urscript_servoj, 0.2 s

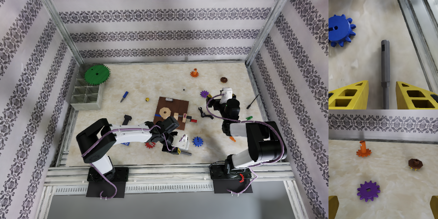R joints 4 84 20 49 0 -1, 385 -285 125, 96 6 -27, 6 -100 1, 93. L joints -59 95 49 -15 25 38, 113 -53 56, -16 -59 -79, -96 28 -2, 27. Camera -177 22 957, 50 0 -87, -2 -100 -1
servoj([0.0660, 1.4684, 0.3463, 0.8538, 0.0015, -0.0208]) # right
rq_move(0) # right
servoj([-1.0380, 1.6575, 0.8620, -0.2558, 0.4377, 0.6644]) # left
rq_move(182) # left

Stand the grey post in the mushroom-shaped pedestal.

servoj([-1.0903, 1.7557, 0.9346, -0.3033, 0.3543, 0.6136]) # left
rq_move(179) # left
